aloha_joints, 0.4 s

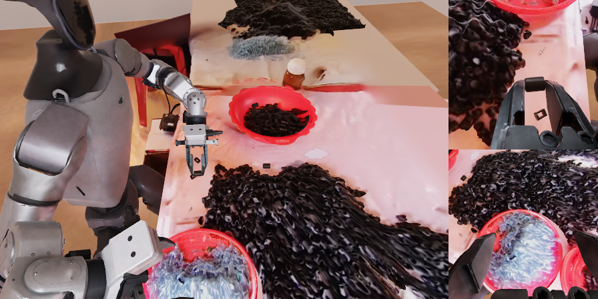R joints 14 -38 -65 -50 9 78 84, 169 -274 192, 74 30 -60, 37 -93 -1, 81. L joints -27 50 -37 -37 -20 50 -45, 179 15 63, 0 -69 -72, -100 -2 3, 20. Camera 233 -435 616, 2 69 -73, 100 -2 0
[-0.469, 0.866, -0.647, -0.642, -0.349, 0.881, -0.792, 0.24, 0.251, -0.660, -1.140, -0.874, 0.158, 1.368, 1.469, 1.00]

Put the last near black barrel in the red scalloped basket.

[-0.288, 0.950, -0.101, -0.461, -0.556, 0.811, -0.784, 0.00, 0.251, -0.660, -1.140, -0.874, 0.158, 1.368, 1.469, 1.00]
